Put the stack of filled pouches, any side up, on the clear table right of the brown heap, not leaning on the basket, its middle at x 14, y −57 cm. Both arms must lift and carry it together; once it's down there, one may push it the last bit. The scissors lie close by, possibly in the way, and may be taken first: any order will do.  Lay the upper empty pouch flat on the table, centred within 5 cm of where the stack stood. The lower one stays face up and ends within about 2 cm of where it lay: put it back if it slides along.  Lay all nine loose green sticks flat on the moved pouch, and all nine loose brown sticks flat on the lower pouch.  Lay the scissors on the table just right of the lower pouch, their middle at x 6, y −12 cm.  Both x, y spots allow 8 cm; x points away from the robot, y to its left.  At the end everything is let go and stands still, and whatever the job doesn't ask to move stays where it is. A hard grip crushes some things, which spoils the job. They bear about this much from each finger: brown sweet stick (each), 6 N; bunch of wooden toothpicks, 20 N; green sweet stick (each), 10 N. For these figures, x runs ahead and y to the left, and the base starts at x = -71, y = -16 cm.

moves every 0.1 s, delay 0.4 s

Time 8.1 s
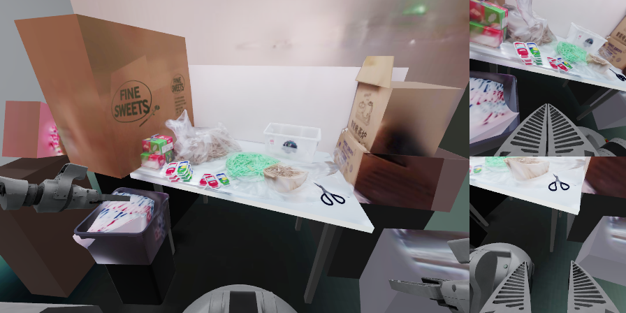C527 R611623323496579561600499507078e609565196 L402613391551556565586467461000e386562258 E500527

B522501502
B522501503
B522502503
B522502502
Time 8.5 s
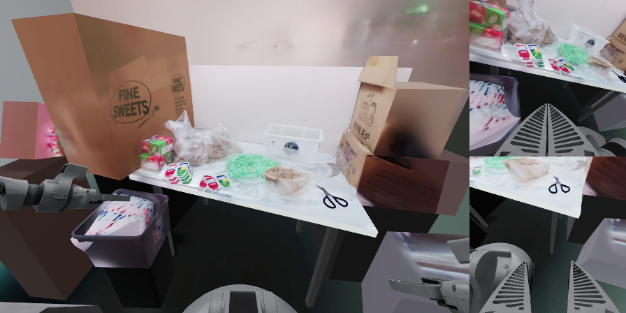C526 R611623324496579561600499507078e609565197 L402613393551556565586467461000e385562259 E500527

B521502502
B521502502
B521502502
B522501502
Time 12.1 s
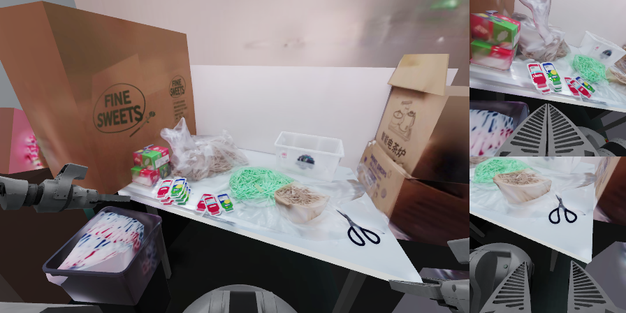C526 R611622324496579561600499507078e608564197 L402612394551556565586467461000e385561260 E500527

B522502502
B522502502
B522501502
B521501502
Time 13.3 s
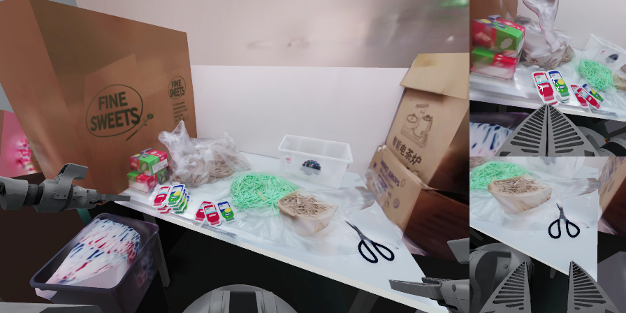C526 R611621323497579561600499506078e608563197 L403611395552556564586467460000e385560261 E500527

B522502502
B522502502
B521502502
B521502502
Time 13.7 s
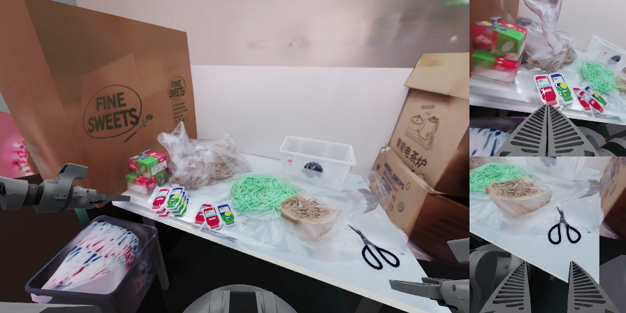C525 R615617325496579561600499507078e613559199 L406607394551556565586467461000e389557261 E500527

B521501502
B521501502
B522501503
B522501503
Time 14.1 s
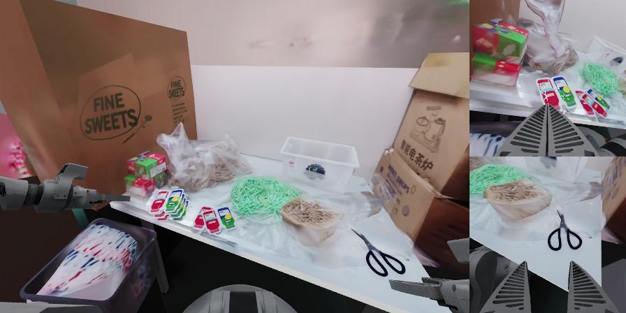C526 R611624323497579561600499507078e609566197 L403614393551556565586467461000e385564260 E500527

B522502502
B522502502
B522502502
B522502502
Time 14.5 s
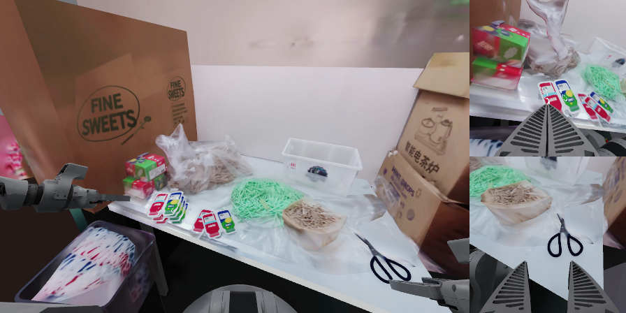C526 R611622323497579561600499507078e608564196 L402612393551556565586467461000e385561260 E500527

B522501502
B521501502
B521501502
B516501502
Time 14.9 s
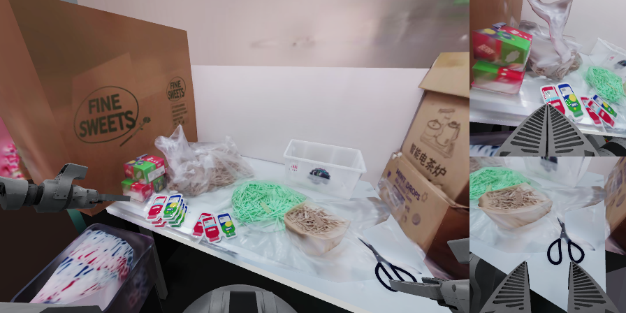C526 R612624325496579561600499507078e609565198 L403613394551556565586467461000e386563260 E500527

B512501501
B507502501
hold
hold
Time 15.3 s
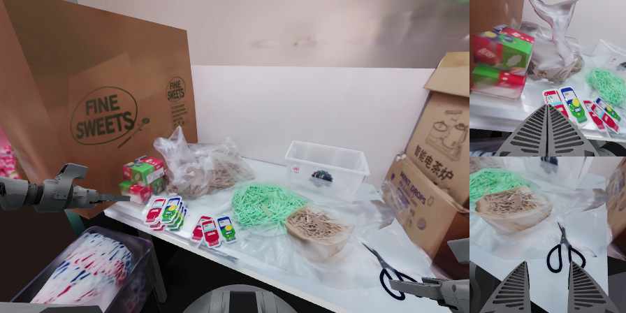C527 R612625323496579561600499507078e609567196 L403615393551556565586467461000e386564258 E500527

hold
hold
hold
R500506503500499500460
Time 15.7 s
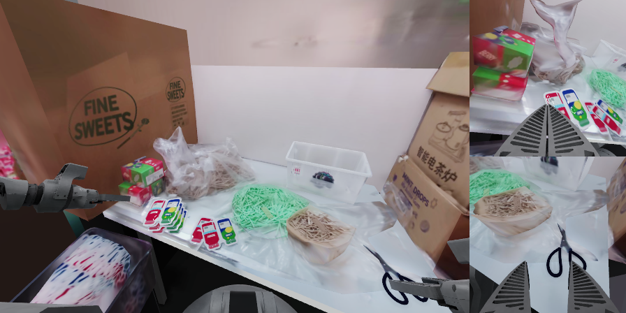C526 R612625322497579561600499505078e607567195 L405615395552556564585467459000e385564261 E500527

R499512506500499500460
R499524511500499500462
R500532517500498500487e510497509
R500526515500498500495e510496508
R502520508
R502516504
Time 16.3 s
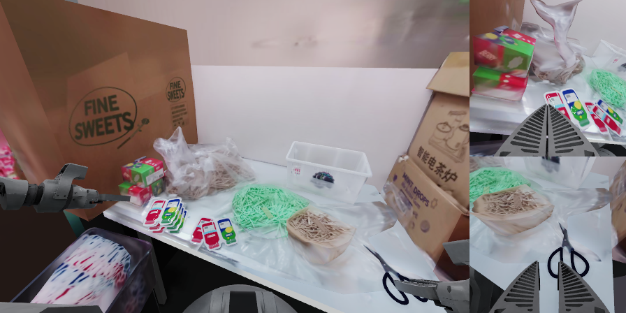C526 R612631323496580560600500506028e608566196 L405615395552556564585467459000e385564261 E500527

R501513504
R501511503
R501511503
R500506502501500500478
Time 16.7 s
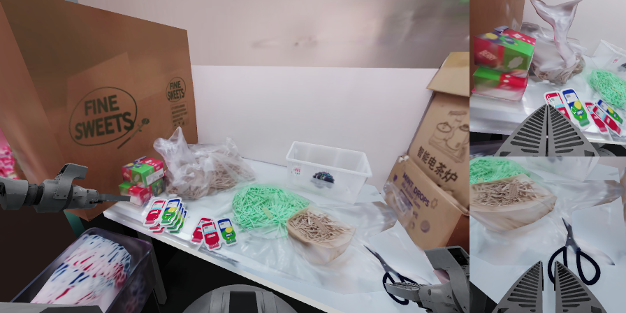C526 R612640327495580560600500508022e610566198 L405615395552556564585467459000e385564261 E500527

R500501502501500500478
R500500501500500500492
R500500500500500499492
R500500500500500499492
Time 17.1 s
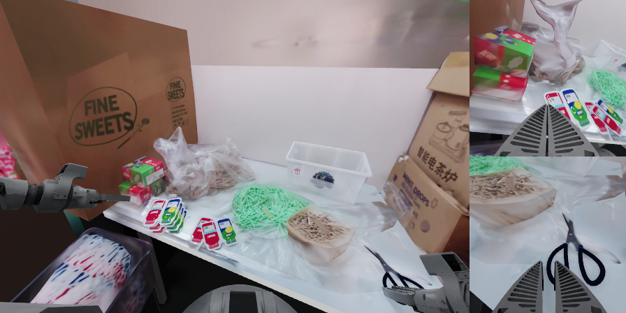C526 R612644328495580560600500508009e610567198 L405615395552556564585467459000e385564261 E500527

hold
hold
R499495499
R499489499
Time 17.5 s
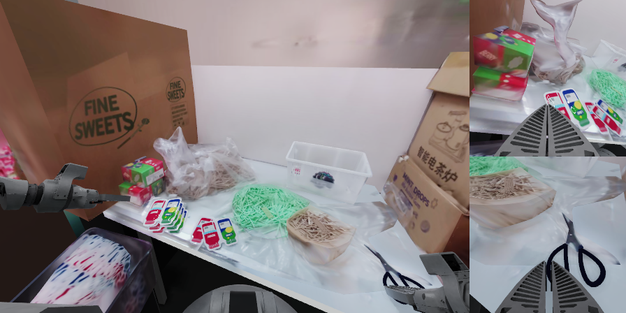C526 R612644328496580560600499508009e610567198 L405615395552556564585467459000e385564261 E500527

R500475501
R499466500
R498470500
R498477500
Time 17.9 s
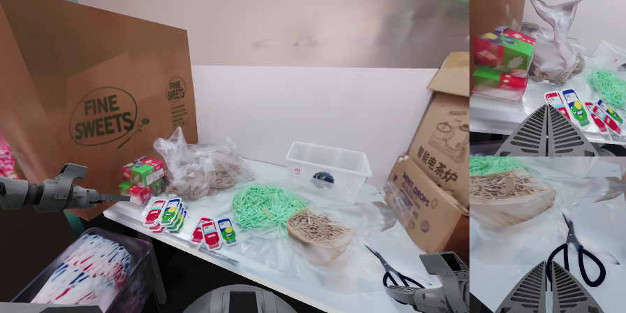C526 R612642328496580560600499508009e610567198 L405615395552556564585467459000e385564261 E500527

R499488500
R499496501e503496500
Re503495499
hold
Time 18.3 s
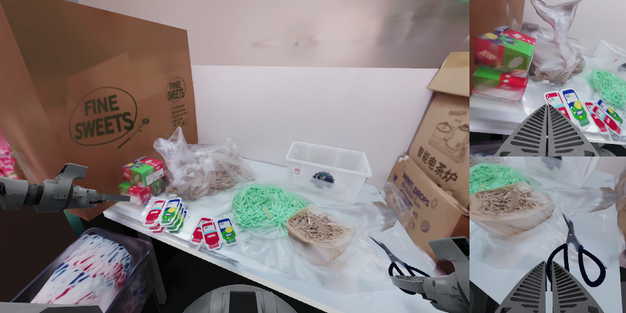C526 R612630328496580560600499508009e612566200 L405615395552556564585467459000e385564261 E500527

hold
hold
hold
hold
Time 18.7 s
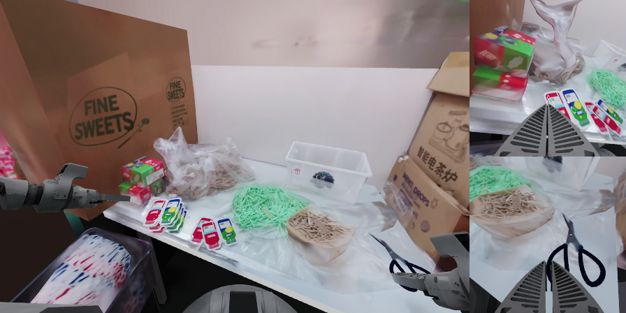C526 R612629328496580560600499508009e613565200 L405615395552556564585467459000e385564261 E500527

hold
R498493500
R497486500500499500492
R488475501500497500492e512488507
R480467502500497500492e517484511
R469473501499494500492
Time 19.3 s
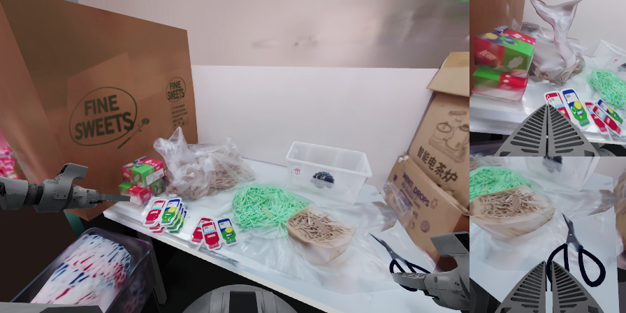C526 R612628328496580560600499507009e614564201 L405615395552556564585467459000e385564261 E500527

R461478502499490499492
R449486506500488499492e519481521
R440493508500487499492e520480525
R434500506500486500492
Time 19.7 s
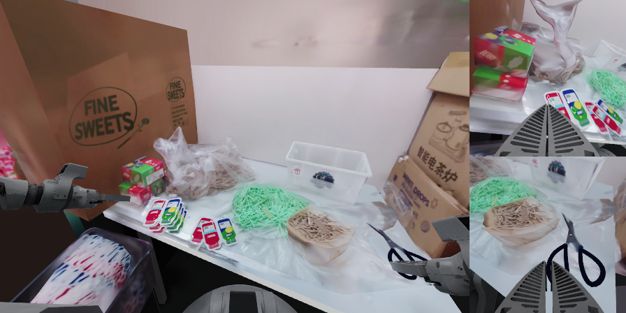C526 R604617329493580560599501511009e619560204 L405615395552556564585467459000e385564261 E500527

R434501506500485500492
R434498508500486500492
R434497509501486499492
R438498509501486499492
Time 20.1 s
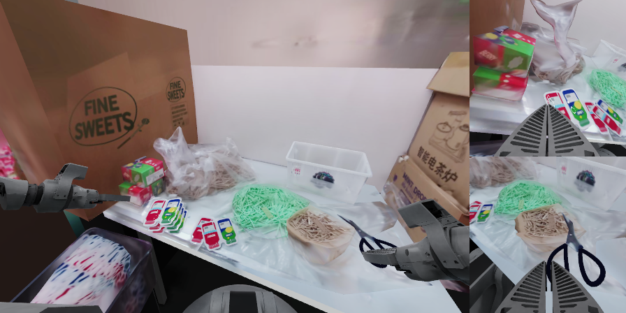C526 R582613333483580558596500528008e626554215 L405615395552556564585467459000e385564261 E500527

R441498507501487500492
R452498507501490500492
R461499505500492499492
R473500504500494499492
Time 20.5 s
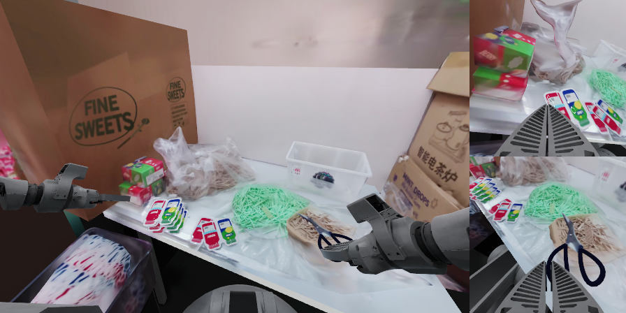C526 R556613336472580554589500546008e632548232 L405615395552556564585467459000e385564261 E500527

R481488515504495499492
R484483518505496499492
R485483517505496499492e498509526
R486484517506496499492e498508523
